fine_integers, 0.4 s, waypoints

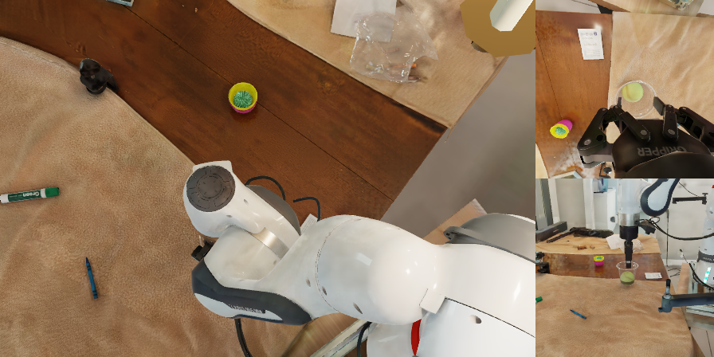R 342 170 120, -1 0 -100, -30 95 0, 72. Camera 88 259 1393, 23 -16 -96, -59 -80 0
34164,17015,12019,4839,-30979,37,7217

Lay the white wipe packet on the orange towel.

31435,13178,15658,4848,-30826,46,7175
